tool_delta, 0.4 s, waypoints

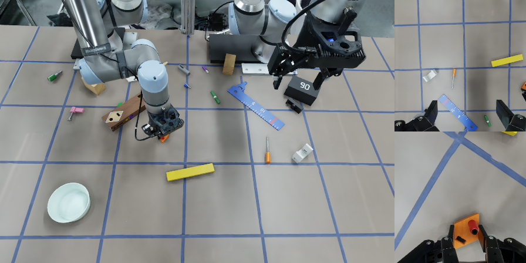R -91 787 451, 1 100 -1, -83 0 -56, 39. L 243 418 369, 2 100 -8, -100 2 0, 88. Camera 803, 4 86 51, 100 -5 0

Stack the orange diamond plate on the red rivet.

R500500501500500500520
